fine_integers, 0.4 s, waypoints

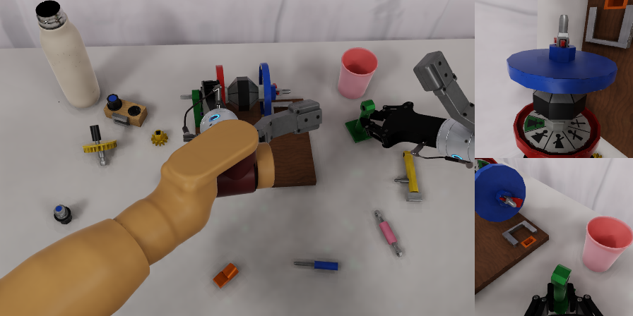R 668 -217 47, 60 62 -50, 71 -70 0, 16. L 697 60 92, 82 14 -56, -56 -1 -83, 20. Camera 172 42 774, 51 -3 -86, -6 -100 0
66796,-21722,4741,-22429,-9431,-12882,1574,69719,5999,9235,-16635,15328,-7326,1965

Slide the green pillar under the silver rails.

66786,-21665,5731,-22424,-9435,-12876,0,69722,5995,9233,-16625,15320,-7346,0
